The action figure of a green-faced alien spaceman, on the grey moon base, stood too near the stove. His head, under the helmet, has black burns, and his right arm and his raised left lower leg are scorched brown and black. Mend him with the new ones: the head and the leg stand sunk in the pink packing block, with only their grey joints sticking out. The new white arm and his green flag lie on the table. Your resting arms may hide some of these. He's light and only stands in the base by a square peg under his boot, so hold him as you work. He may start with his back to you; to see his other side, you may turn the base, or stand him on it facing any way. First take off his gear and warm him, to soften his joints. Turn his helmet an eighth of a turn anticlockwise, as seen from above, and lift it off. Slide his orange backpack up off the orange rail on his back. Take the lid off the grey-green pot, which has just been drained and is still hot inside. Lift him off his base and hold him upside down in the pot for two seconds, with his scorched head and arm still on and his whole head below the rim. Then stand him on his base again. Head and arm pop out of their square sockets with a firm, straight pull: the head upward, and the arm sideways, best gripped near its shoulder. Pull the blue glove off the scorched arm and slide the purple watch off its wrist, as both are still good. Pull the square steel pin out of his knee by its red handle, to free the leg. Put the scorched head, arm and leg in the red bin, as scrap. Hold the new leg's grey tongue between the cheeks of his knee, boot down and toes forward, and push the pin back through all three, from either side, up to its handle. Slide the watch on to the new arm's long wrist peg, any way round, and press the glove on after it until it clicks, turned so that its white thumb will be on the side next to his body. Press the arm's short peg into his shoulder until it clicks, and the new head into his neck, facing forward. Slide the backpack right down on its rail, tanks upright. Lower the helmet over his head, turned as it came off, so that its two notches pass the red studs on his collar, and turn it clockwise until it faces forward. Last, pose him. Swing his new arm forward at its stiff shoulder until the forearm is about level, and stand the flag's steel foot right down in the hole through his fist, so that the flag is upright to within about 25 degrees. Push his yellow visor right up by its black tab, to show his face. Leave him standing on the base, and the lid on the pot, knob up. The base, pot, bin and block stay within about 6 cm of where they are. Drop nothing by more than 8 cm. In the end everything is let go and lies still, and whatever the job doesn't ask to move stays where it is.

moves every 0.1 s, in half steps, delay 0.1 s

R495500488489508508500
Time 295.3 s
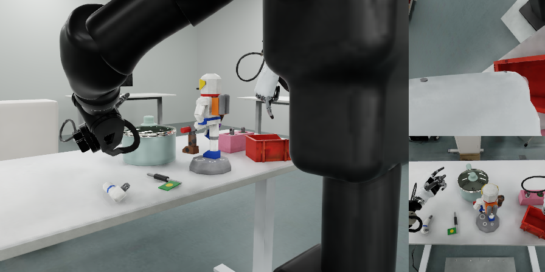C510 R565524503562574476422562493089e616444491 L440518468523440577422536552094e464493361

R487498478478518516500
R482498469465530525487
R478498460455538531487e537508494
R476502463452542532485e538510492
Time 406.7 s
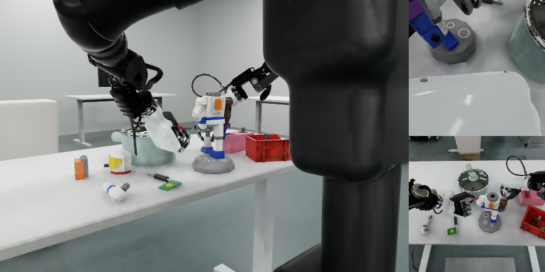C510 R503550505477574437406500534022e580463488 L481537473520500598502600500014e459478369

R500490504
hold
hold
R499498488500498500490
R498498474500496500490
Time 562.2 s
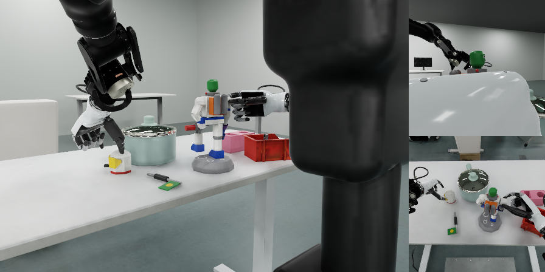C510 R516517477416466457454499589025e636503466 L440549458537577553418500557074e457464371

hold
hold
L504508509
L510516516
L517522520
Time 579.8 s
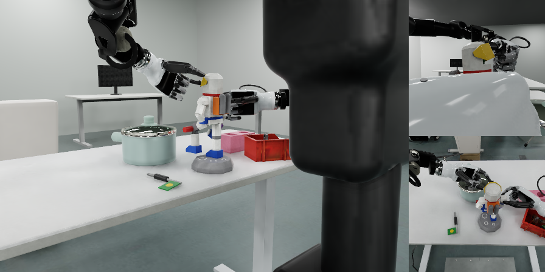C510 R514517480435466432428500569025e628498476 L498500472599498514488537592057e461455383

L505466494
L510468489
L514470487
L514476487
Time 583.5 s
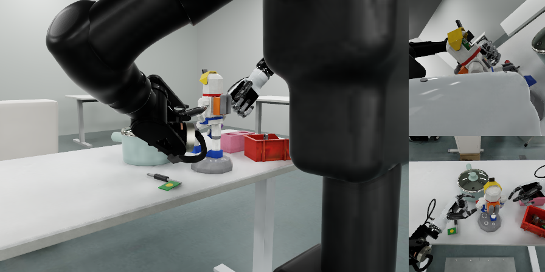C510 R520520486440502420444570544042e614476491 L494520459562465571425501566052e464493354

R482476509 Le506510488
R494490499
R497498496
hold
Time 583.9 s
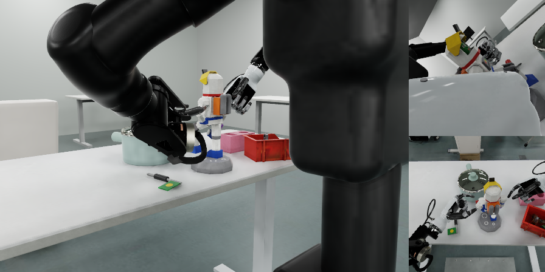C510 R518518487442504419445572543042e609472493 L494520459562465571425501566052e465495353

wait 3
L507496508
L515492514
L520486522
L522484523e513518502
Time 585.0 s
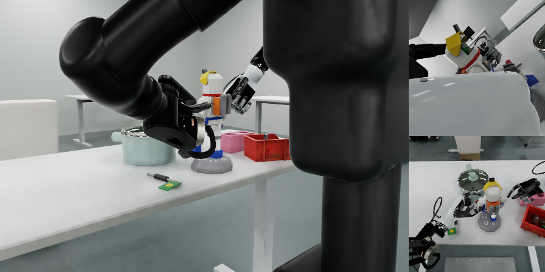C510 R518518487442504419445571543042e609472493 L499518464562465571425501566039e468498355

L501496503500500500475e503504495
L500496500500500500479
L500498500500500500479
L500498500502500501479
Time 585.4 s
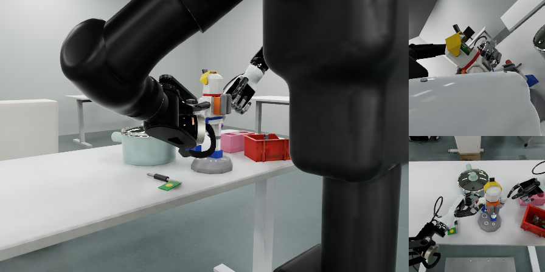C510 R518518487442504419445571543042e609472493 L499518464562466571425501566025e468499354

hold
hold
hold
hold
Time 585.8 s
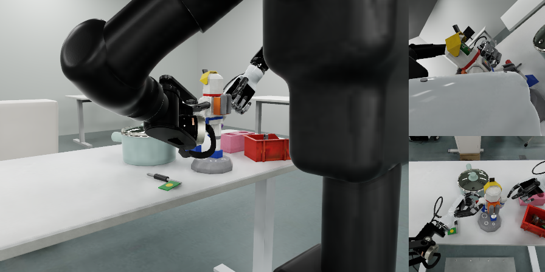C510 R518518487442504419445571543042e609472493 L499518464562466570425501566025e468499354

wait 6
R492500489
R485500481
R481500472
R480500469e489476503
R486500475e490468506
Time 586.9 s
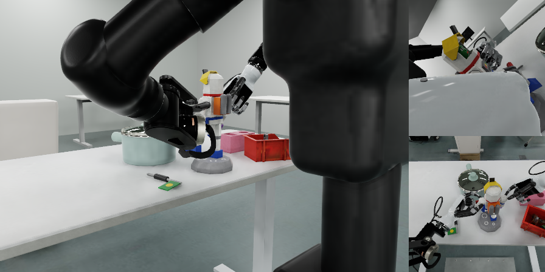C510 R515519482442504419445572543042e608472493 L499518464562466570425501566025e468499354

R488486494
R494492499501500503460
R500500500499500502460
R502502501500500500473
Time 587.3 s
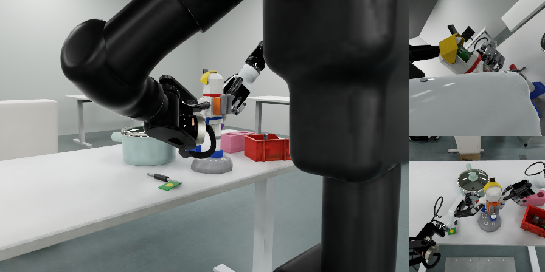C510 R513518480442504419444571543030e607468493 L499518464562466570425501566025e468499354

R502502501500500500474
R502502501500500500474
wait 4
R502502501509500509490
R502502501519500521490
R502502501528502532490e550492499
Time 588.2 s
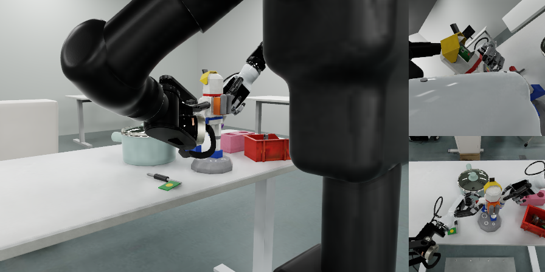C510 R513518480443504418440565546028e609469493 L499518464562466570425501566025e468499354

R504502500534502540476e556496495
R506502501536500539478
R506506501534502540478
R506506501535502541478
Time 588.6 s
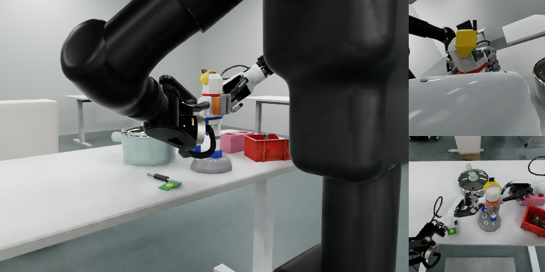C510 R512517480441508420425532558025e619469492 L499518464562466571425500566025e468499354

R506506501535502541490
R506506501534502540490
R506506501534502540490
R504506502535502541490
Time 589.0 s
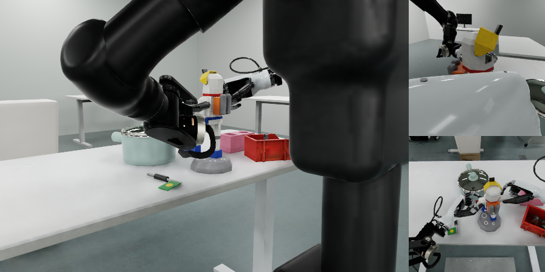C510 R513517480438511422422491561025e625475489 L499518464562466570425500566025e468499354

R504508502535502542490
R503508504529502535490
R501508503523502530490
R501508503512502515490
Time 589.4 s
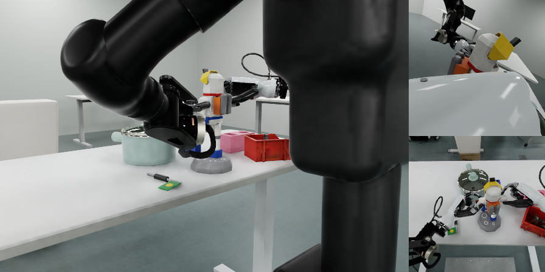C510 R513517480435511425430455555025e626482486 L499517464562466570425500566025e468499354

R501508503
R501506503
R500506504
R500506504
R501504503
R501504503
R501504503
R501504503
R501504503
R501504503
R501504503
R501504503
R501504503501500498527 L500500500500500500527
R501504503501500498527 L500500500500500500527
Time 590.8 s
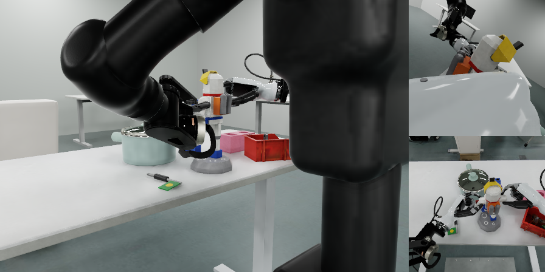C510 R513517480434510426432450553026e626485485 L499518464562466570425501566026e469499354

R503504504500500500520 L500500500500500500519
R501494503499500502506e510516489 L496504498498500499506e514516480
R511492514e518512487 L485510486e516518465
R525498522 L474520471
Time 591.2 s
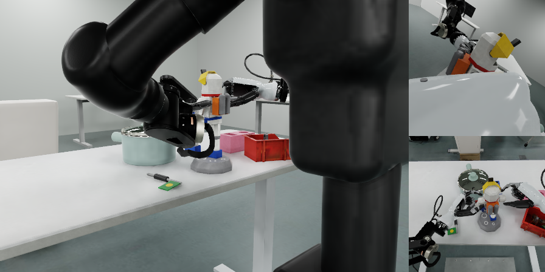C510 R514518481434511426432450554043e627485485 L499516464563465569426499567043e469500352

R525494526 L474520462497504510500
R521494524 L479516458496510521500
R510494512 L491508448493522544500e474454455
R503494504e506512492 L501498442493532562500e465432455
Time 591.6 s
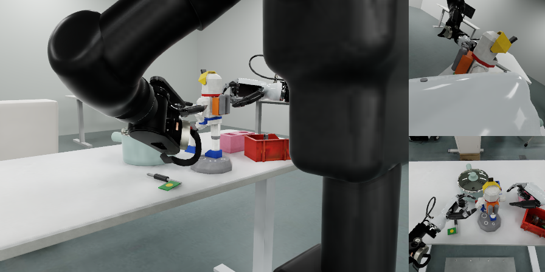C510 R518518485434511426432451554043e630485484 L496519456571473565431492572043e467496346

R498492499e505514489 L492502442494534569496
R500500496 L491506444494536569500
R500496496 L485516454494536569500
R499494497 L480524460494536569500
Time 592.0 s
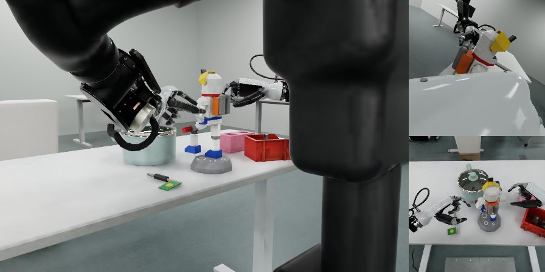C510 R519518486433511426432451554043e631486483 L497520444589520540468467589043e460481340

R496492498 L470536471494536569494
R496492498 L464544479494536569494
R497492496 L457556492495534567500
R497492496e502512492 L453564500495534567500
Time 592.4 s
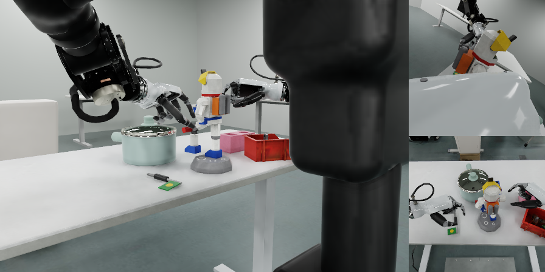C510 R519518486433511426431452554043e631487482 L492528439578559518506464593039e457472343

R496492498e502514492 L451576508495536567500
R498498495 L445582515496536565500
R497494496 L445586519494534560500
R498492499 L449584521495532558500
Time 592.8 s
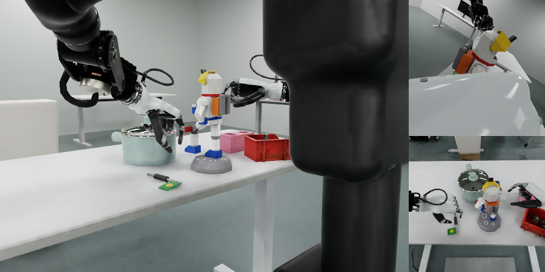C510 R518518486433511426432451554043e631488482 L481544440543590499545480587039e456471353

R498494499 L464562518497524541500
R499494497 L478540513498514526500
R497492496 L488518505498506513500
R496492498 L496506503
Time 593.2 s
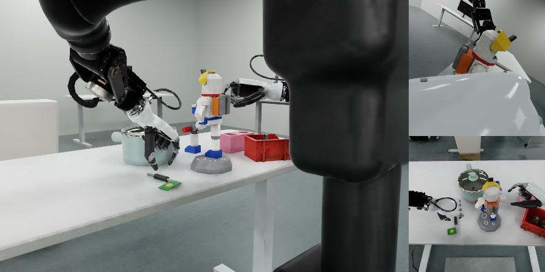C510 R519518486433511426432451554043e631488481 L475555443517598492561496579039e456473362

R496492498 L496502500
R497492496
R498492499
R498492499
R496492498
R496492498
R498492499
R498492499
R498492499
R496492498
R496492498
R498494499
R498494499
R498494499 L503510499
R498494499 L505520498503498499500
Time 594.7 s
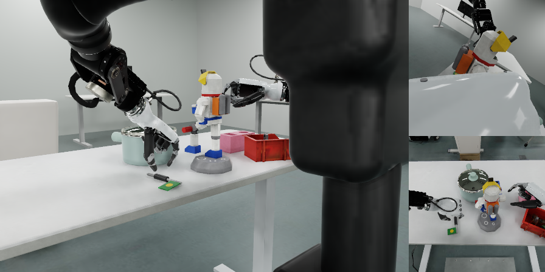C510 R518518486434511426432451554043e631488481 L474555443517598492561496579039e457473363

R498494499 L507530495
R498494499 L508532493
R498496499 L506524496e502502514
L505516498e502496514
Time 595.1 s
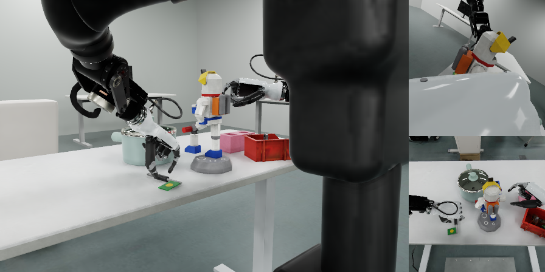C510 R518518486434511426432451554043e631488481 L475561443517598493560495580039e457476363

L500506500499502502481
L501502503500500500481
L501500503500500500493
hold
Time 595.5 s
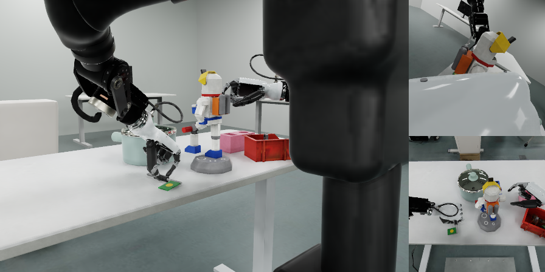C510 R518517486434511426432451554043e631488481 L476562442517598492560496580019e457475365

L502504501500500500482
L502506501500500500482
L500506500500500500493
L501504498500500500493
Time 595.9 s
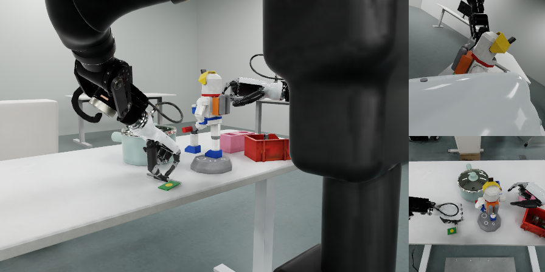C510 R518517486434511426432451554043e631488481 L476562443517598493560495580010e457475365

L502504496498500499493e499494506
L502504496e499494506
L502504496
L502502496
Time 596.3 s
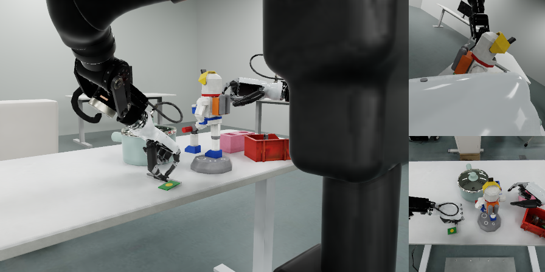C510 R518517486434511426432451554043e631488481 L475562443517598493560495580010e457475366

L502490496
L502478496
L500468500
L499466502
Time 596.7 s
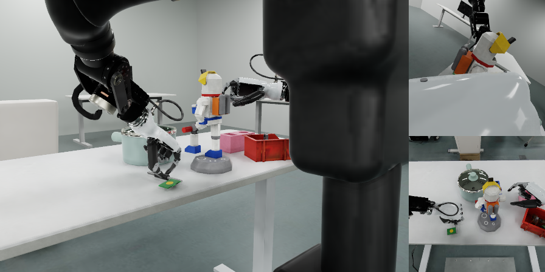C510 R518517486434511426432451554043e631488481 L476560442517598492560496580010e457473365

L498478504
L498490504
L499496502
L499496502
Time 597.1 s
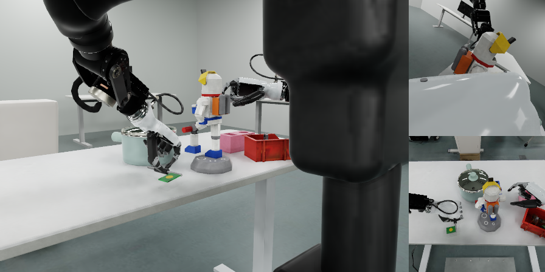C510 R518517486434511426432451554043e631488481 L476557442517598492560496580010e456471364

L499496502
L499496502
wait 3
L496484500503498499494
L491470500505496496494
L486464502503494495494
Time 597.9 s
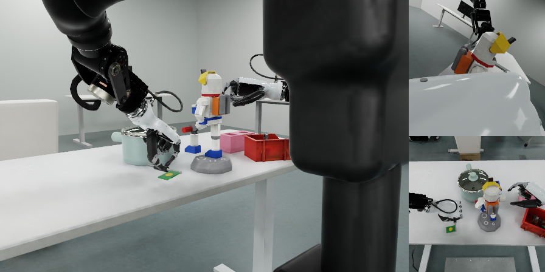C510 R518517486434511426432451554043e631488481 L475555442518598493559495580010e456470363

L485464499503494495494
L491438518508484484494
L495414536514474473494
L503396555516466461494
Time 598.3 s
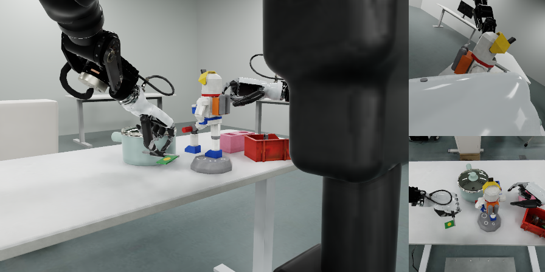C510 R518517486434511426432451554043e631488481 L474544445528596500550486585010e455467359

L509394561515464454494
L515396568513464448494
L519400568509462444494e501498507
L526406572505464437494e503504517
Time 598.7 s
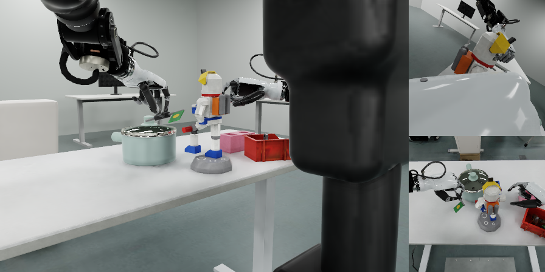C510 R518517486434511426432451554043e631488481 L475522458557579520516465592010e455466358

L532406575505470433494
L534416574502474429494
L535430572501474428494
L540444575500480426494
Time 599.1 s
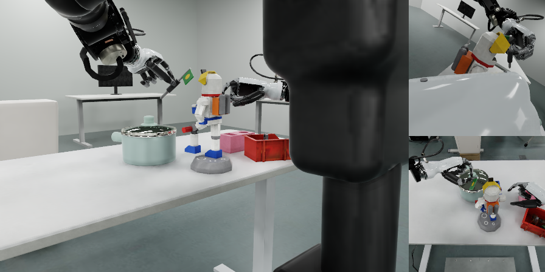C510 R518517486434511426432451554043e631488481 L482501475584537540472466590010e456470364

L544452576499484423494
L545474570498490434494
L549490563499494445494
L541510548499496463494
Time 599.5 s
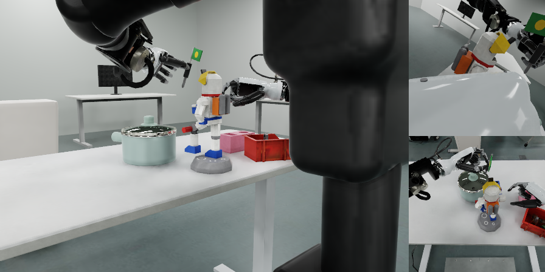C510 R518517486434511426432451554043e631488481 L489493488588500547453483587010e460478372

L535520536500498478494
L518526523501498489494
L510528512
L502522505
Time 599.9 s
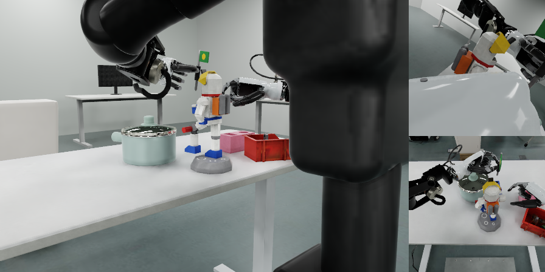C510 R518517486434511426432451554043e631488481 L495496494586487548450489586010e465484379

L502512501
L503506499
L503506499
L503506499
L500506500
L500506500
L502504501
L503504499
L503504499
L501504498
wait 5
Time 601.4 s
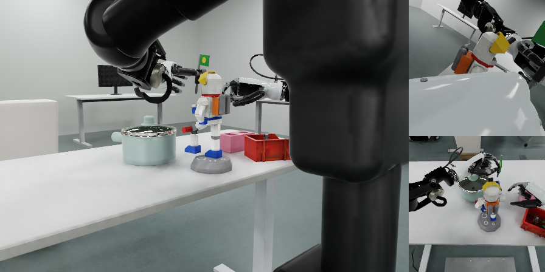C510 R518517486434511426432451554043e631488481 L495498495586487549450489586010e466485380

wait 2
L498508504495502493494
L495514506491504487494
L490520511487504482494
L488524514486504479494
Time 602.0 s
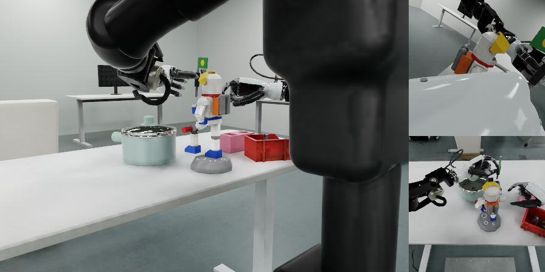C510 R518517486434511426432451554043e631488481 L494501495586484548451497587010e467485381

L491520513489504481494
L494514512490504484494
L496504507495502493494
L500496504
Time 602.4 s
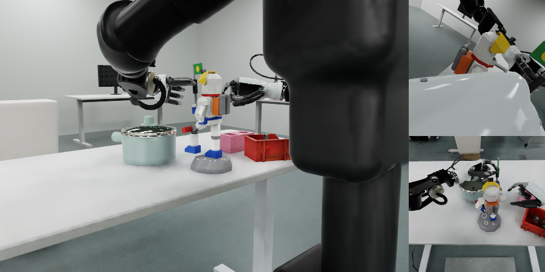C510 R518517486434511426432451554043e631488481 L492505497585478547454510588010e469486384

L501494503
L501494503
L501494503
L501494503
L499496502
L499496502
L499496502
L501494503
L501494503
L501496503
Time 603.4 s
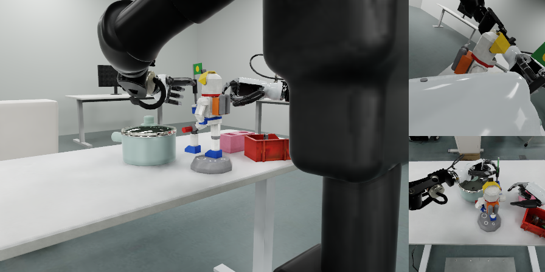C510 R518517486434511426432451554044e631488481 L492505497585478547454510588009e469486385

hold
hold
L502496501
L502496501
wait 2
L502502501
L504508502
L504514502
L503518499
L501514498
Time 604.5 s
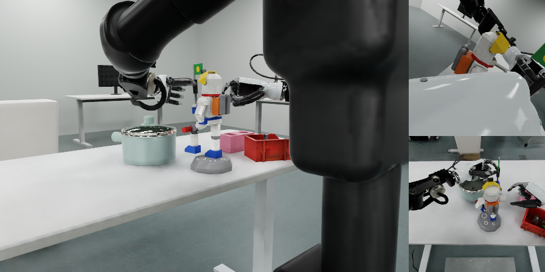C510 R518517486434511426432451554044e631488481 L492506498585477547454509588009e470487385

L501508498
L501506498
L501504498
L501504498
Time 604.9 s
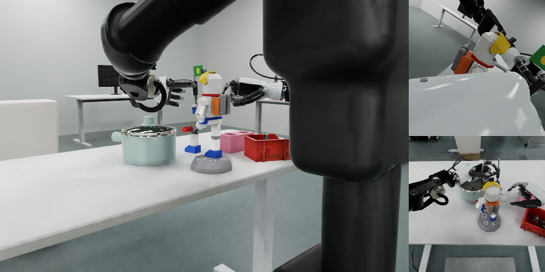C510 R518517486434511426432451554044e631488481 L492507498585477547454510588009e470487386

L501504498
L500506500
L500506500
L500504500
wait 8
L501506498
L501510498
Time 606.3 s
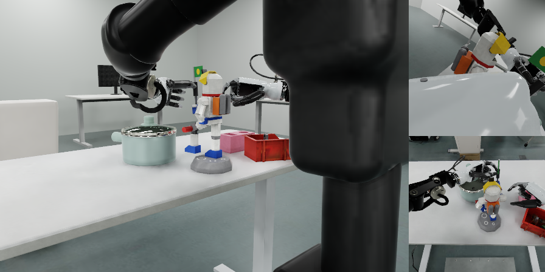C510 R518517486434511426432451554044e631488481 L492507498585477547454510588009e470487386

L501516498
L503516499
L503520499
L503518499
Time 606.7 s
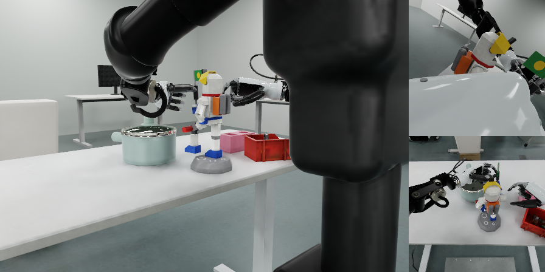C510 R518517486434511426432451554044e631488481 L493510497585477547454510588009e471489386

L503516499
L502514501
L500508500
hold
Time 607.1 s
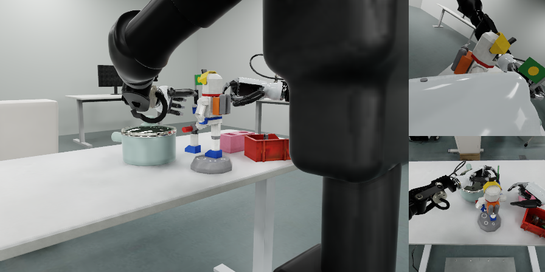C510 R518517486434511426432451554044e631488481 L493513497585477547454510588009e473490387

hold
hold
R505496512500506500500 L500500500500500500531
R511490523500512500500 L500500500500500500531
R524482550500526500500 L500500500500500500520
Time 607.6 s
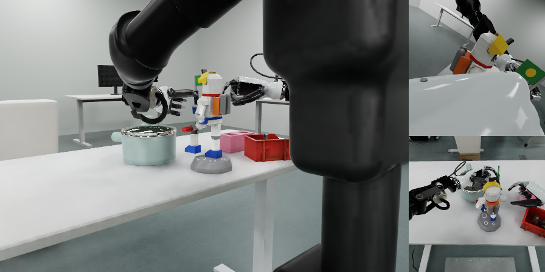C510 R518516487432510428433450556044e632487481 L493514497585477547454510588021e473490387

R534474569501538498500 L500500500500500500505
R540472579501544498500 L488502494
R542472580501544498500e540488480 L477506488
R533480559499532497500e531500480 L457508478500496500500
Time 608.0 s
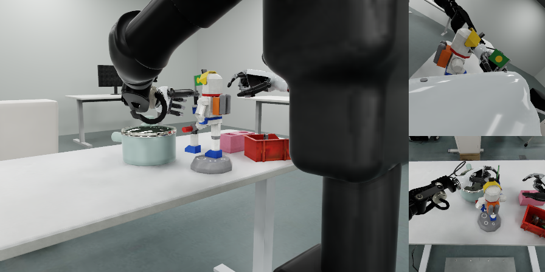C510 R524509502415510449451449571044e638484480 L492514496586477546455510589030e472490386

R524500532497520496500 L450508470500494500500
R512504515499510497500 L436496454500482500500
R507500508 L428482443500470500500
R504500502e506518485 L416476428500464500500
